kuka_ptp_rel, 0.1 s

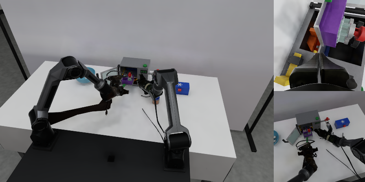R joints 13 144 -74 -24 -48 91, 529 -57 84, 76 58 -30, 14 30 94, 0. L joints -51 127 -62 -74 -42 37, 408 44 95, 82 0 -57, 1 100 0, 20. Camera -498 -229 888, 75 13 -65, 18 -98 0

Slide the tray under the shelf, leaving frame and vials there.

R: PTP_REL {A1 0.07, A2 -0.13, A3 0.05, A4 0.20, A5 0.29, A6 -0.11}
L: GRIP(0.0)
